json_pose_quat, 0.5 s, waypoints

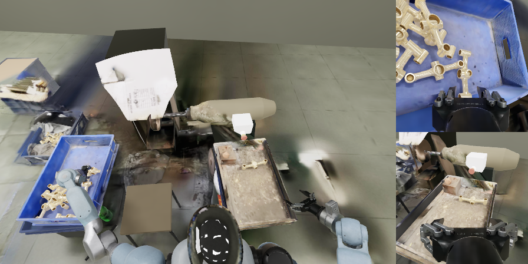R 294 -450 721, 75 31 -58, 37 -93 -1, 104. L 584 698 601, 55 14 -82, 83 -22 52, 49. Camera -71 34 1744, 63 -3 -78, -8 -100 -2
{"right": {"position": [0.294, -0.450, 0.721], "rotation": [0.093, -0.875, -0.166, -0.446], "gripper": 0.104}, "left": {"position": [0.584, 0.698, 0.601], "rotation": [0.131, 0.732, 0.612, 0.269], "gripper": 0.049}}

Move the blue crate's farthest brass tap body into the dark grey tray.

{"left": {"position": [0.576, 0.694, 0.594], "rotation": [0.142, 0.744, 0.598, 0.262], "gripper": 0.050}}
